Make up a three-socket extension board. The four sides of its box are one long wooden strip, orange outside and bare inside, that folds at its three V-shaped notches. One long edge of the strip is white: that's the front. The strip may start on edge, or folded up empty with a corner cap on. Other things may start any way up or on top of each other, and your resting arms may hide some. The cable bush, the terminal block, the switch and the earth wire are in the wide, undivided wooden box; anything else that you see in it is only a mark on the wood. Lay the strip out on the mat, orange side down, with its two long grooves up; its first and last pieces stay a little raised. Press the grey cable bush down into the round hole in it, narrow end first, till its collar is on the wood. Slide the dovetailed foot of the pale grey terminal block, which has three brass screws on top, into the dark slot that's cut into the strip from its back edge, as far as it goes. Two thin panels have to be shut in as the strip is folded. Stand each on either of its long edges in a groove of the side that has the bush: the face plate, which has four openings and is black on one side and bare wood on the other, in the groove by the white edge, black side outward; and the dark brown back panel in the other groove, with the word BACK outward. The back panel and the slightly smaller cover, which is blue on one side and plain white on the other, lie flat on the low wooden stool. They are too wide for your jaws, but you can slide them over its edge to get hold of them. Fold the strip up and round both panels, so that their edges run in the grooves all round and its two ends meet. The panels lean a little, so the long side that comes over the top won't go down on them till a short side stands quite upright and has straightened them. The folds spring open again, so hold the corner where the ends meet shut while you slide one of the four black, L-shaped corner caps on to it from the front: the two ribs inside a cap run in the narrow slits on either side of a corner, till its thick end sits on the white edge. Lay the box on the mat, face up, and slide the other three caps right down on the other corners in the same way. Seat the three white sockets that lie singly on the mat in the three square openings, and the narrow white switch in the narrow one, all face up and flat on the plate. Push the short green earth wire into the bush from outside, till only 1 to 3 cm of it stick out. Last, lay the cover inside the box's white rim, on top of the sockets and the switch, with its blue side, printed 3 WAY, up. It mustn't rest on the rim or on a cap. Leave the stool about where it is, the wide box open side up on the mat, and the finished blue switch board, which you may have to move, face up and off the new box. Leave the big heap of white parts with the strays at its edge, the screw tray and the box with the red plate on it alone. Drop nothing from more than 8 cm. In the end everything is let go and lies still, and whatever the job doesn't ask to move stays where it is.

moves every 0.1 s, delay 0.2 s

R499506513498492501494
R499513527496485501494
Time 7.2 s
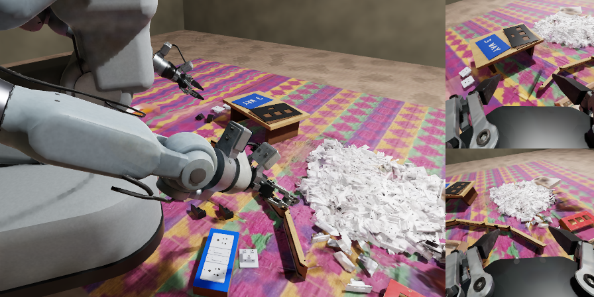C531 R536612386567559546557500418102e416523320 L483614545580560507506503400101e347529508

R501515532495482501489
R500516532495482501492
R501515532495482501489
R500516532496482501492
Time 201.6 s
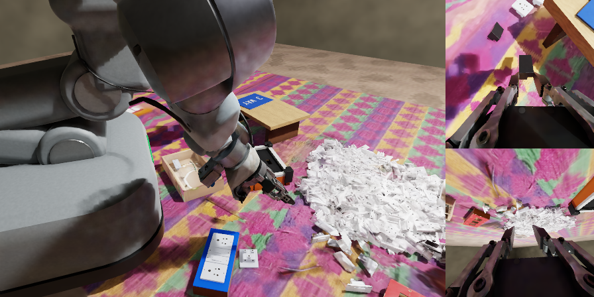C531 R544625396569571518475500597040e493512315 L492649563506587548600494497028e402555538

L510493481490498498490
L510494470485497499490
L510494480490498499490
L511494480490498498490
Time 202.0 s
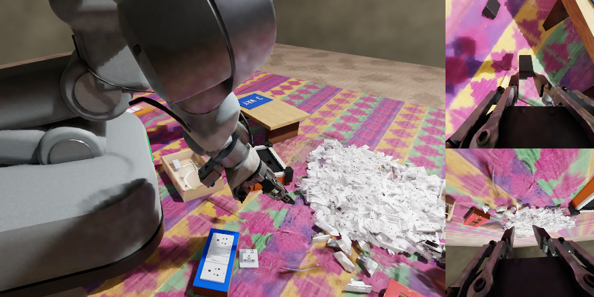C531 R544625396569571518475500597040e493512315 L494648553506594533600493502028e403556536

L510494470485497499490
L509494480490497499490e506497506
L510494481490497498490e506496508
L510494472486497499490
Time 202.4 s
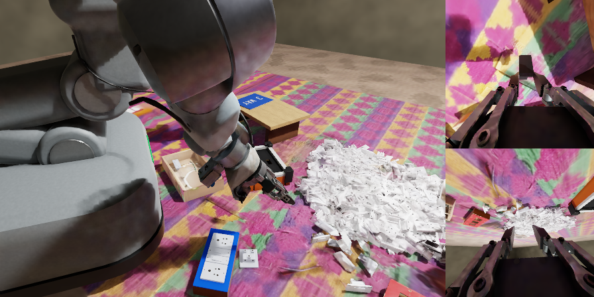C531 R544625396569571518475500597040e493512315 L498645542506599516600493507028e404557535

L509495481490498499490
L509495481490498499490
L509494471485497499490e507497506
L508495480490498499490e506493512
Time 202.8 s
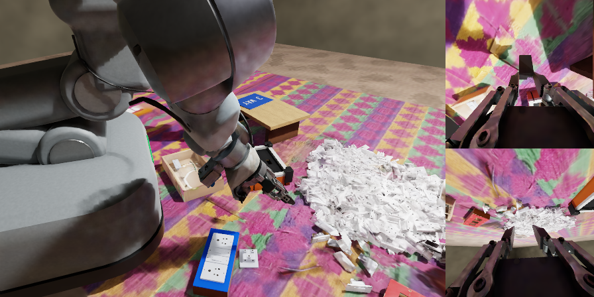C531 R544625396569571518475500597040e493512315 L501643533507600500599493511028e407556537

L507496485491498500490
L509496470485497500490
L508497481490497499490
L508496482490497499490e504495508
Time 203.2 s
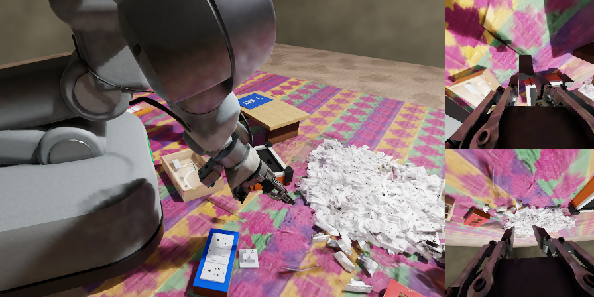C531 R544625396569571518475500597040e493512315 L505640520508597478598495517028e409555539

L509494473486497499490e506496507
L506497483491498500490
L506499484492498500490
L507497483491498499490
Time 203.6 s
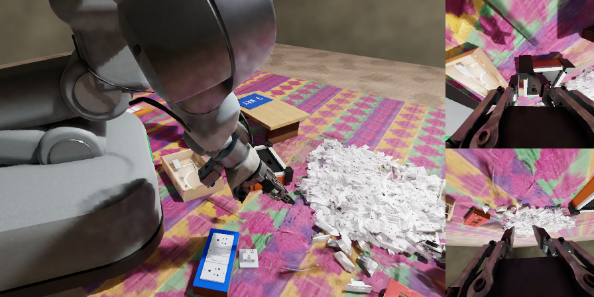C531 R544625396569571518475500597040e493512315 L508638512511593465598497521028e411556539

L506498484492498499490
L504499488494498500490
L503500490495499500490
L502502493496499500490
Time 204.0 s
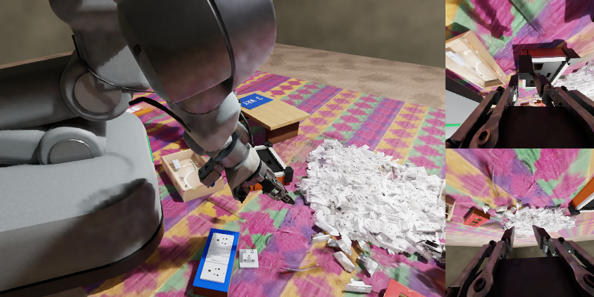C531 R544625396569571518475500597040e493512315 L510637505513588455597498523028e412557536

L502505495497499500490
L502506495497500500490
L502506495
L502506495498499500490
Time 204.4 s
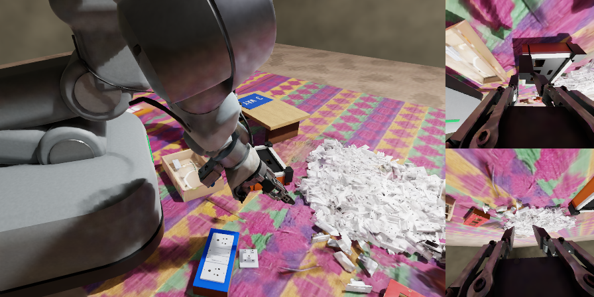C531 R544625396569571518475500597040e493512315 L511638502513585449597499524028e412559534

L501504496e502506490
L500503498e501505492
hold
hold
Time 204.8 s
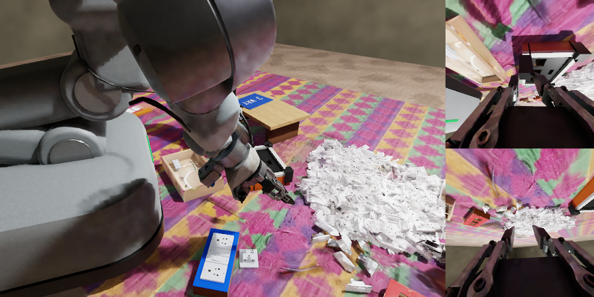C531 R544625396569571518475500597040e493512315 L512639501513584448597500524028e413560532

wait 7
L501506501499500500490
L502512502498500499490
L504510500
L505504497
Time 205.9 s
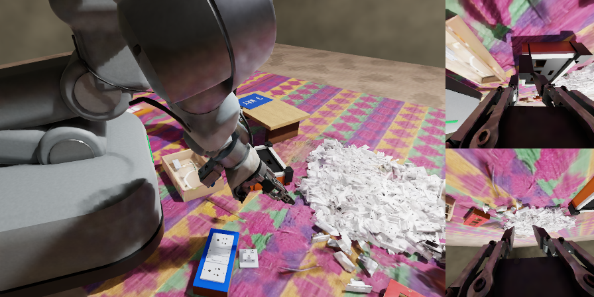C531 R544625396569571518475500597040e493512315 L512642501514584447597499524028e414561531

L505501497
L501503499e502504493
L500505500e501504492
L500505500
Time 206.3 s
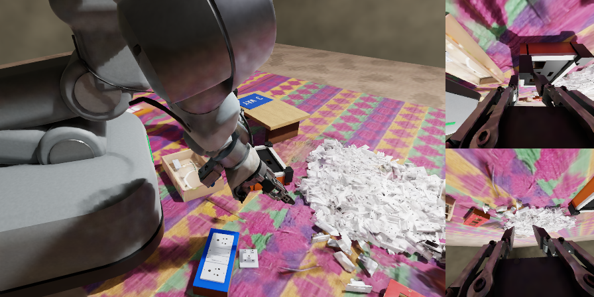C531 R544625396569571518475500597040e493512315 L513643501514583447597500525028e415561530

L499508500
L498510500
L498511500
L498511500
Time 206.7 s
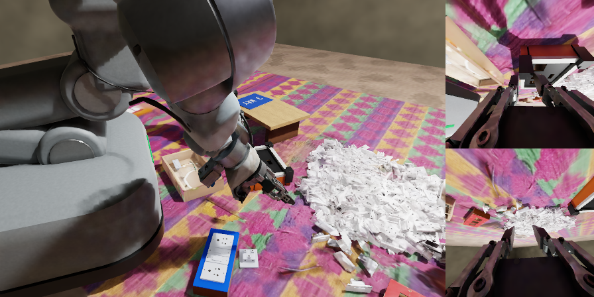C531 R544625396569571518475500597040e493512315 L513646501514583447597499525028e416562528

L498509499
L499505499
L499505499
L499507499
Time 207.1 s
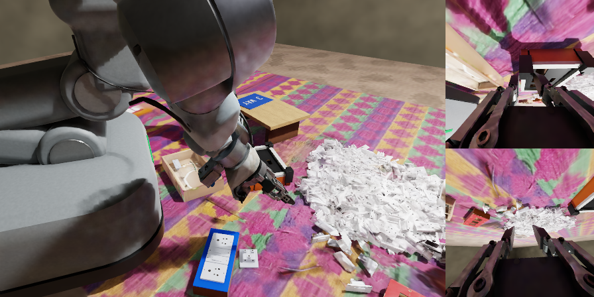C531 R544625396569571518475500597040e493512315 L513649501514583447597499525028e416563528

L499508500
L499507500e502503493
L499504500e501503494
hold
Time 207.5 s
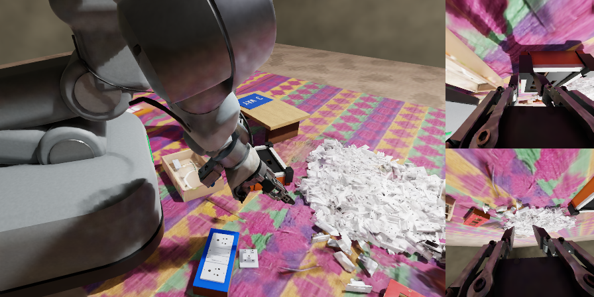C531 R544625396569571518475500597040e493512315 L513652501514583447597499524028e417563527

L498501500
L498501500
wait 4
L499501500500500501514
L499501500500500501514
L499501500500500500511
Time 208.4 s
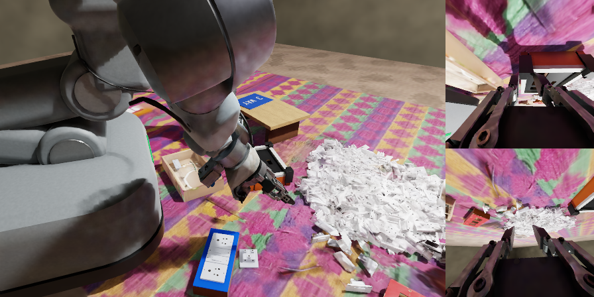C531 R544625396569571518475500597040e493512315 L513652501514583446597499525029e417564526

L503499500
L502499500
hold
hold
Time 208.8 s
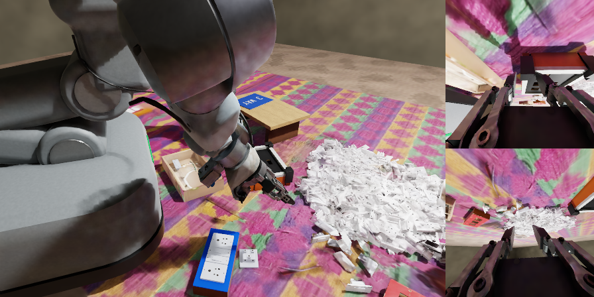C531 R544625396569571518475500597040e493512315 L513653501514583446597500525040e417564526

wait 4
L499494503
L498489506
L493485518503500501500
L489483526506502501500
L491487522506502500500
L489495522508502500500
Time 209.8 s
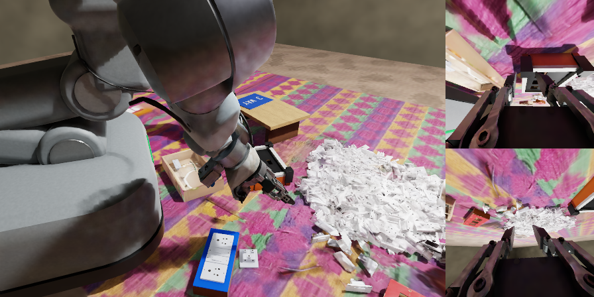C531 R544625396569571518475500597040e493512315 L511648506513585449597499524040e415562529

L483502527512504501500
L484502526511504500500
L485502523511504500506
L482504528513504501506e487484520
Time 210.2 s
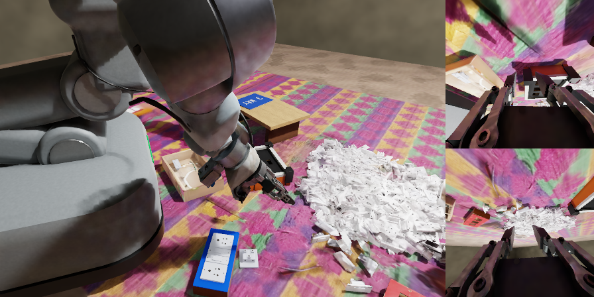C531 R544625396569571518475500597040e493512315 L506646518511592462598496519040e410558535

L485502523510504501500e489483521
L484502524511504501500
L483503527513504500500
L484503522510504501500
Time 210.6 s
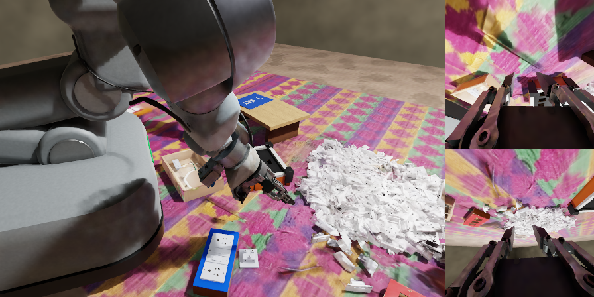C531 R544625396569571518475500597040e493512315 L500647529509597476599494513045e406553540

L484503523510504501500e491486513
L483503528513504501500e489484514
L483503524511504501500
L484503521510504501506
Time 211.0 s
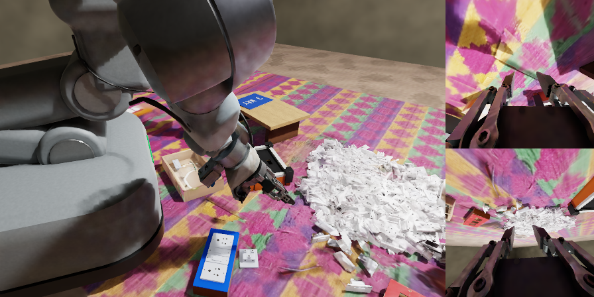C531 R544625396569571518475500597040e493512315 L495649541508599493600492506045e402549545

L482503528512504501506
L484503523510504501500
L484504523511504501500
L483503528513504500500
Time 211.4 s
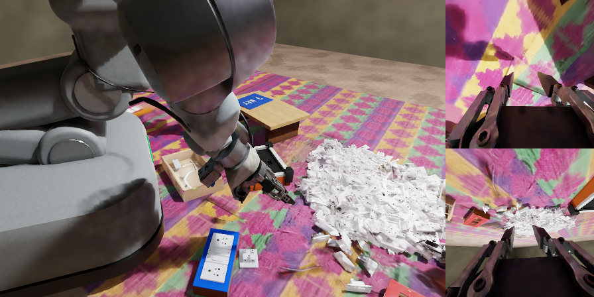C531 R544625396569571518475500597040e493512315 L488650553507599511600493498051e397544549

L483503523510503501500
L482504523510504501500
L483503528512504501500
L482504523511503501500
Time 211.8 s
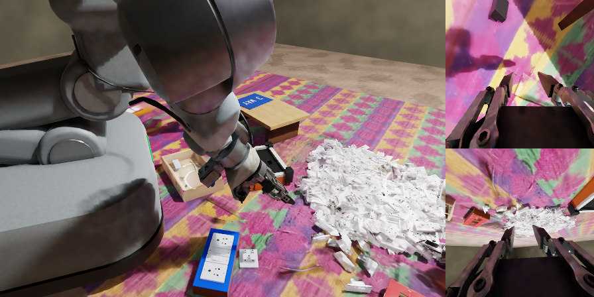C531 R544625396569571518475500597040e493512315 L483650563508596525599493492051e394541550

L483504524511503501506
L480504528512504501506
L482504525510503501500e491498497
L483505522509503502500e492501495
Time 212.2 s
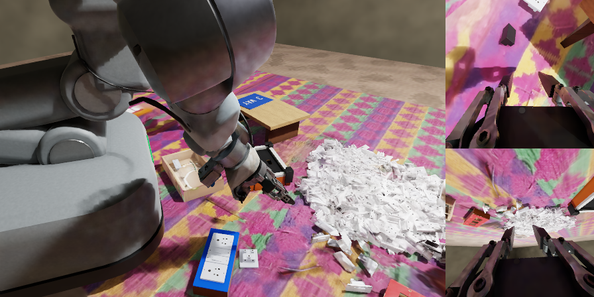C531 R544625396569571518475500597040e493512315 L477651576511590543599495485055e391538551

L487505521509503501500
L487505519508502500500
L488505514506501501500
L490503511504501501500
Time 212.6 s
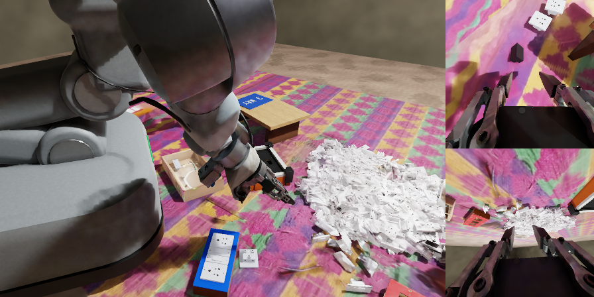C531 R544625396569571518475500597040e493512315 L472652585513583554598498480056e389537550

L495504509
L496506508502500500500
L497507507
L498507504
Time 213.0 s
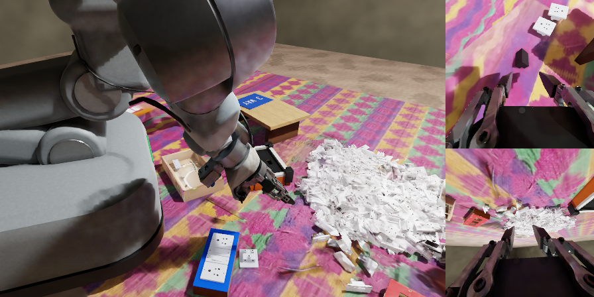C531 R544625396569571518475500597040e493512315 L470654589513581557598500478056e388537550

L499505506501500501500
L499505506
L499504503
L498503501
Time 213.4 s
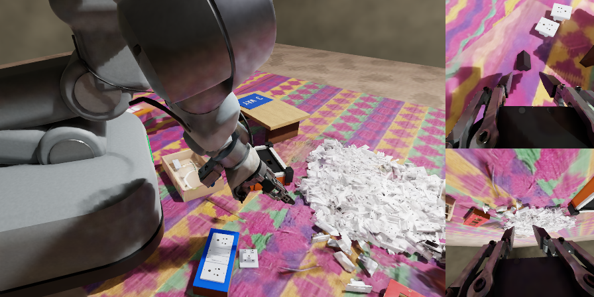C531 R544625396569571518475500597040e493512315 L470656592512580558598500478056e389539550

hold
hold
hold
hold
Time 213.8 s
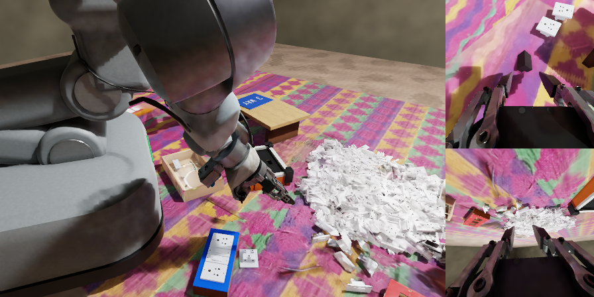C531 R544625396569571518475500597040e493512315 L469657592512580558598501478056e390539549

L500506504501501500500
L501511508
L499512508501501501500
L499506506
L499505504
L501506504
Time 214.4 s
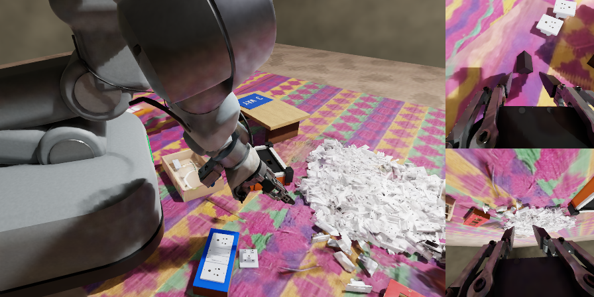C531 R544625396569571518475500597040e493512315 L470660595513580559597501477056e391541548

L500507505
L500506505
L500506505
L501505504
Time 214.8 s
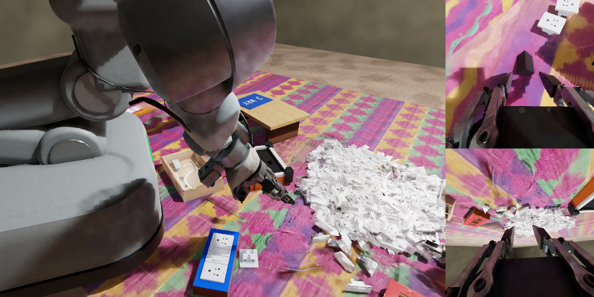C531 R544625396569571518475500597040e493512315 L470663596513580559597501477056e392542548

L499503503500500500460
L499501501500500500460
L499500500500500500460
L499500500500500500462
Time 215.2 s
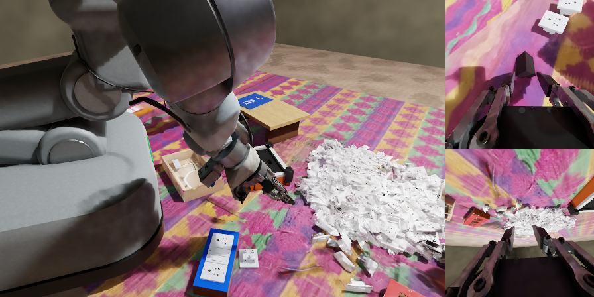C531 R544625396569571518475500597040e493512315 L470664597513580559597501477042e393543547

L499500500500500500462
L499500500500500500462
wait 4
L500481499
L501462498499499500490
L509449491495497498490
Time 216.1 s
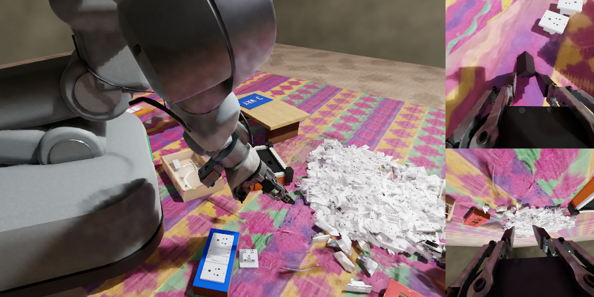C531 R544625396569571518475500597040e493512315 L469663597513580559597502477039e392542548

L513447482491496496490
L517452470489495496490
L518459462488494496490e492490503
L519475459490495496490e495503495
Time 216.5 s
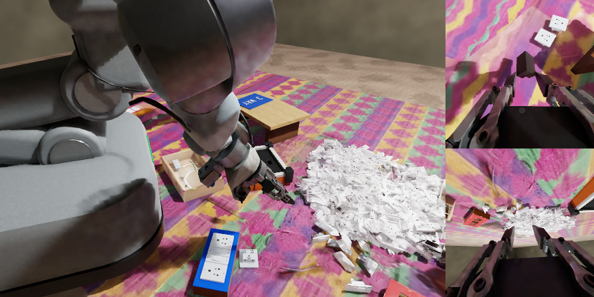C531 R544625396569571518475500597040e493512315 L470645593510585552599498483039e387531554

L517486464492496497490
L515493463492496497490
L512493480496497498490
L511496478495497498490
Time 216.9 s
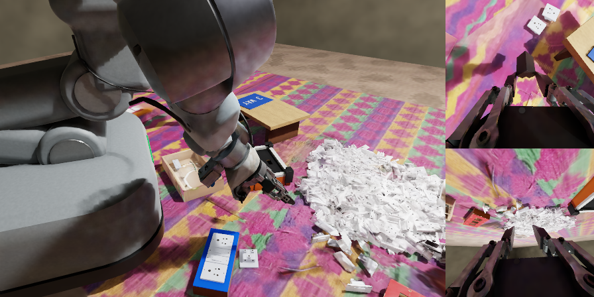C531 R544625396569571518475500597040e493512315 L477636575510591540599492492039e386531554

L513498471494496498490
L516498465493496497490
L511498477495498498490
L510499478496498499490
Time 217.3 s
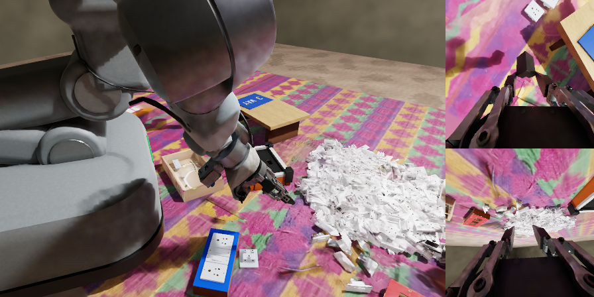C531 R544625396569571518475500597040e493512315 L480635566510594534599490497039e387535552

L512499471494497498490
L515499463493496497490
L510499478496497499490
L511499477496498499490
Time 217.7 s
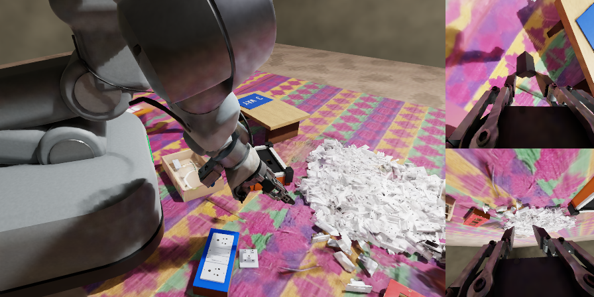C531 R544625396569571518475500597040e493512315 L484635555511596527599488503039e389540549

L512499472494497498490e509507498
L514500464493496498490e511508497
L510498479496498498490
L511499476495498498490
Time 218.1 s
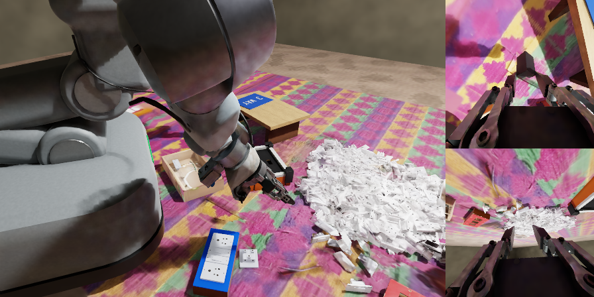C531 R544625396569571518475500597040e493512315 L488635544511597520599487509039e392544546

L512499471494497498490
L514499464493496498490e512510495
L509499478496497499490e510502502
L510499478496498499490
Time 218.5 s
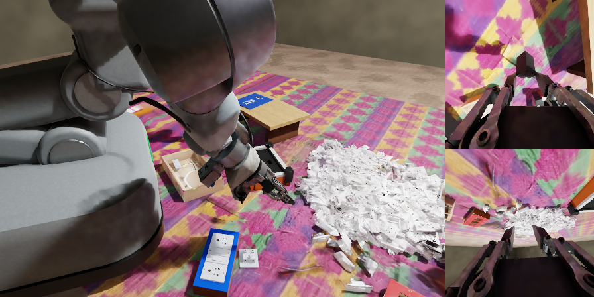C531 R544625396569571518475500597040e493512315 L492635531513598512598486515039e396548543

L513499471494497498490
L514499464492496498490
L508499477495498499490
L509499478496498499490
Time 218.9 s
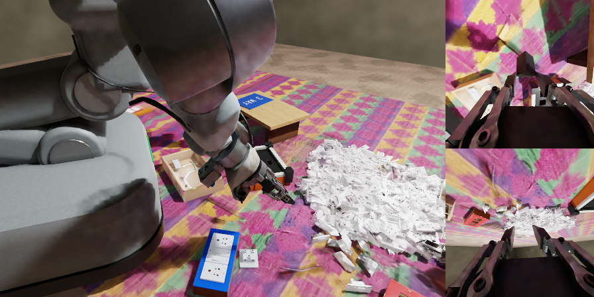C531 R544625396569571518475500597040e493512315 L496635521514599506597485520039e399551541

L512499471494496498490
L514499464493496498490
L508500478496498499490e507506494
L509500478496498499490
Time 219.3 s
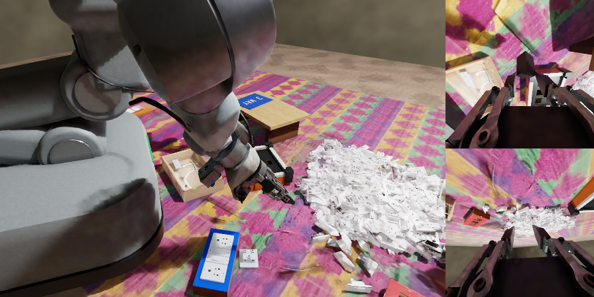C531 R544625396569571518475500597040e493512315 L500635510516599498596485525039e401555537

L512500472494496498490
L514499464493496498490
L508500478496498499490
L508500478496498499490
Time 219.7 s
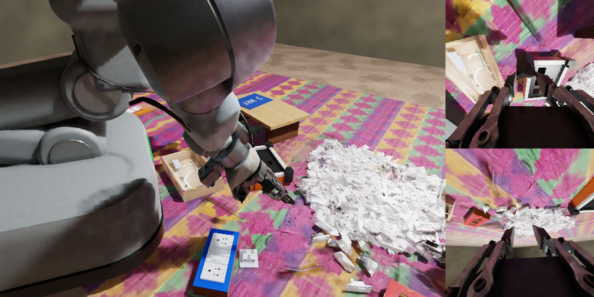C531 R544625396569571518475500597040e493512315 L504635497518598491594485532039e404559531

L512500472494496499490
L514499465493496498490e505515471
L509499479496498499490e501511477
L507500478495497499490
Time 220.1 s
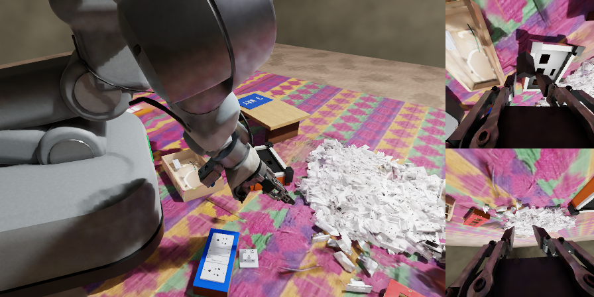C531 R544625396569571518475500597040e493512315 L508635487520597485592486536039e406563526

L512500474494496498490
L512500465493496499490
L507501479496497499490
L508501477495498499490e501507477
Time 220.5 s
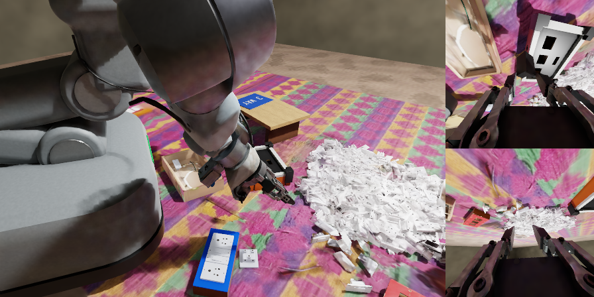C531 R544625396569571518475500597040e493512315 L512634476523595478590487541039e407567516

L510500471494496499490e502508471
L512499465493496499490
L507501480496497499490
L507502479495497499490
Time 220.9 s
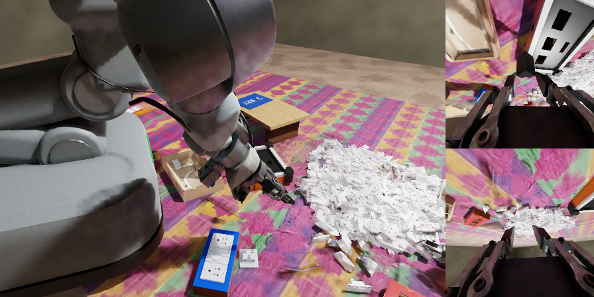C531 R544625396569571518475500597040e493512315 L516634463526592471588490547039e408570506

L510503471494496499490
L512502465493496499490
L507502477495498499490
L506507478495497499490
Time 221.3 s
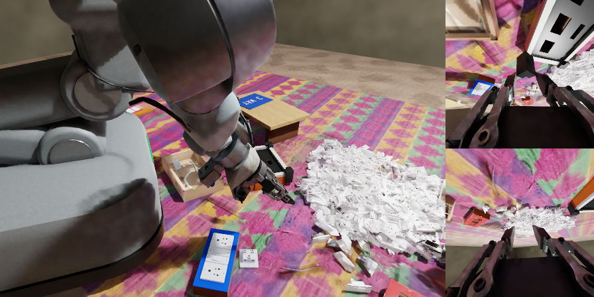C531 R544625396569571518475500597040e493512315 L520635453530589466585492552039e409571497

L510512473493496499490
L510514466491496499490
L506510482495497499490
L502518489496497500490e500500502
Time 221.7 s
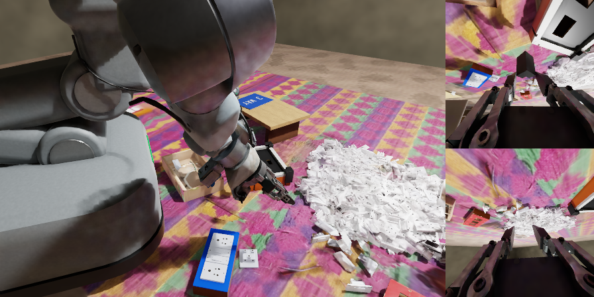C531 R544625396569571518475500597040e493512315 L524638442534585459582495557039e409572490

L504525491495497499490e502500506
L501528492497498500490
L501522493497498500490
L501511495e504500511
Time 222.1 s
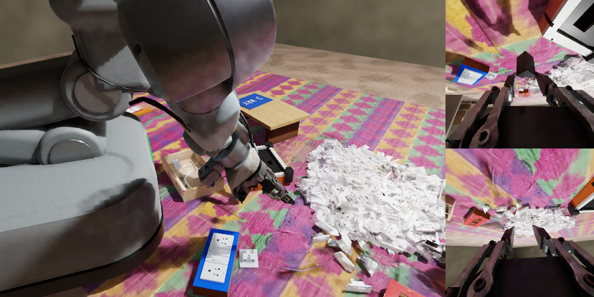C531 R544625396569571518475500597040e493512315 L525646437537582456579497561039e410572489

L500511500e505500518
L502512501
L501511498
L500509498
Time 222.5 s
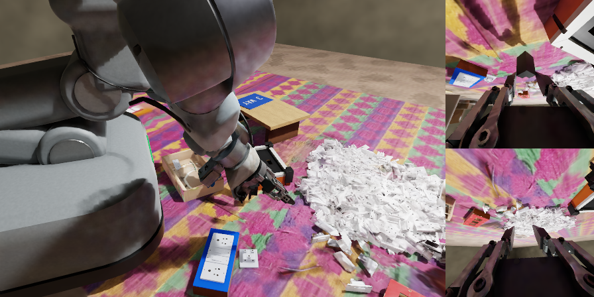C531 R544625396569571518475500597040e493512315 L526651436537581454579499562039e411572491

L502507498e504500510
L502505499e505500512
L501507502
L501507500
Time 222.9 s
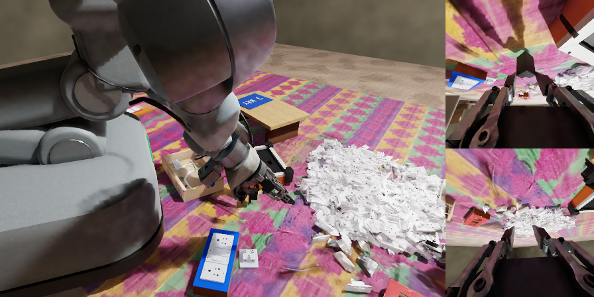C531 R544625396569571518475500597040e493512315 L526654436537581454579499562039e412572492

L501505499
L502501499
hold
hold
